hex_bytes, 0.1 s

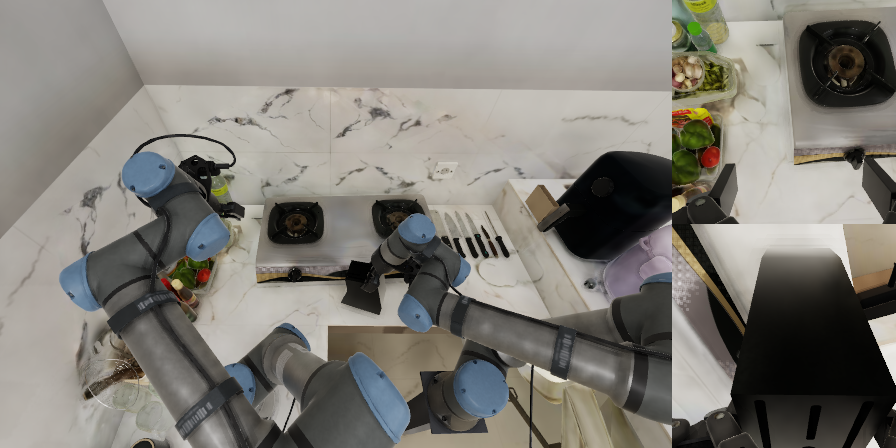R 116 797 447, -29 95 10, -32 0 -95, 77. L -294 571 497, 2 88 47, 100 -2 1, 88. Camera 992, 2 77 64, 100 -2 0

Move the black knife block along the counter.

8AE7D97C57D1800769969800800800800800800000
